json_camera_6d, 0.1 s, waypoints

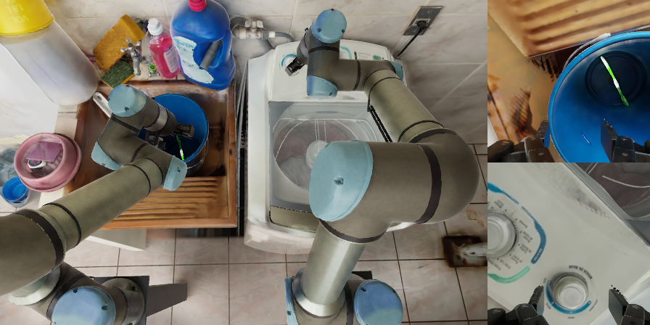R 184 -326 1026, -5 -3 100, -75 66 -2, 68. L -200 -94 1005, 23 15 96, -96 -16 25, 54. Camera 991, 1 -34 -94
{"right": {"position": [0.184, -0.326, 1.026], "rotation": [0.662, 0.747, 0.059, -0.748, 0.663, -0.015], "gripper": 0.068}, "left": {"position": [-0.200, -0.094, 1.005], "rotation": [-0.192, 0.975, -0.110, -0.955, -0.160, 0.249], "gripper": 0.054}}

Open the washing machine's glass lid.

{"right": {"position": [0.255, -0.265, 1.002], "rotation": [0.579, 0.811, 0.079, -0.795, 0.584, -0.168], "gripper": 0.060}, "left": {"position": [-0.159, -0.047, 0.990], "rotation": [-0.419, 0.904, 0.084, -0.825, -0.417, 0.381], "gripper": 0.063}}
